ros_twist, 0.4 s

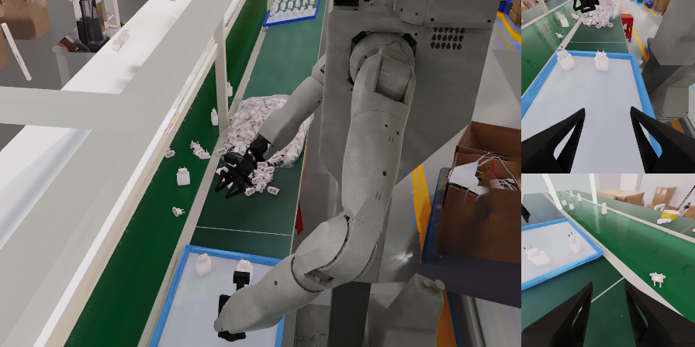R 462 -149 130, 54 74 -40, 80 -59 -2, 49. L 320 336 113, 1 -84 -54, -100 0 -2, 69. Base. Head 0 60. Camera 130 1456 1328, 10 -82 -56, -99 -12 0

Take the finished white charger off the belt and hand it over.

right_twist: {linear: {x: 0.052, y: -0.106, z: 0.002}, angular: {x: -0.12, y: 0.08, z: -0.25}}
right_gripper: {position: 0.050}
left_twist: {linear: {x: 0.000, y: 0.000, z: 0.000}, angular: {x: 0.00, y: 0.00, z: 0.00}}
left_gripper: {position: 0.070}
cmd_vel: {linear: {x: 0.000, y: 0.000}, angular: {z: 0.000}}
head: {pan: 0.00, tilt: 0.00}
